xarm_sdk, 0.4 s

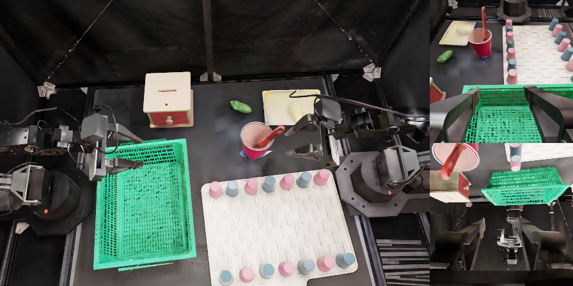R 36 -182 260, 8 85 -52, -100 10 0, 46. L 32 181 263, 6 -84 -54, -100 -6 -1, 52. Camera -305 1 968, 45 0 -90, -5 -100 -2
right.set_servo_cartesian([35.9, -182.3, 259.7, -179.9, 58.4, -95.6])
right.set_gripper_position(734)
left.set_servo_cartesian([31.9, 181.2, 263.2, -178.7, -57.2, -87.5])
left.set_gripper_position(841)

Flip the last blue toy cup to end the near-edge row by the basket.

right.set_servo_cartesian([36.1, -181.0, 255.5, -179.7, 57.7, -95.4])
right.set_gripper_position(748)
left.set_servo_cartesian([31.8, 181.2, 263.2, -178.8, -57.1, -87.4])
left.set_gripper_position(849)
